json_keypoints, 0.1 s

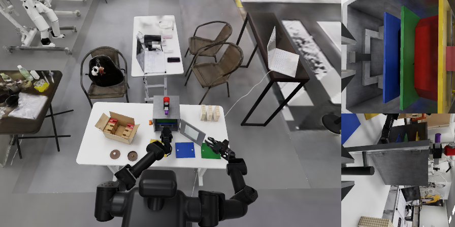R 524 -321 103, 67 72 -21, 73 -68 0, 26. L 596 1 58, 84 6 -53, 8 -100 0, 39. Camera -106 -48 1380, 56 2 -83, 6 -100 2
{"right": {"points": [443.9, -407.2, 127.8, 506.8, -305.3, 103.1, 540.8, -336.9, 103.0]}, "left": {"points": [494.8, -6.9, 121.5, 598.5, -28.5, 57.9, 594.0, 29.9, 57.7]}}

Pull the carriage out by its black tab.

{"right": {"points": [444.1, -407.0, 128.0, 506.8, -305.0, 103.3, 541.1, -336.8, 103.3]}, "left": {"points": [506.5, -5.6, 114.0, 610.2, -27.2, 50.4, 605.7, 31.5, 50.3]}}
